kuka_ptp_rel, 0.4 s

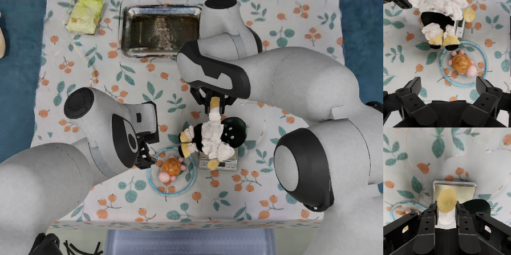R joints -7 28 28 -114 -7 116 -22, 474 -53 104, -38 -2 -92, 4 -100 0, 23. L joints -20 -11 0 -163 -46 155 58, 359 105 131, 7 -34 -94, -99 -16 -1, 85. Camera -1 -19 1278, 34 2 -94, 6 -100 0

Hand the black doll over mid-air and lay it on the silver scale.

R: PTP_REL {A1 -0.22, A2 0.57, A3 -0.41, A4 -0.45, A5 -0.76, A6 1.13, A7 -0.83}
R: GRIP(0.0)
L: PTP_REL {A1 -0.07, A2 0.00, A3 0.05, A4 0.01, A5 -0.03, A6 0.03, A7 0.04}
L: GRIP(85.0)
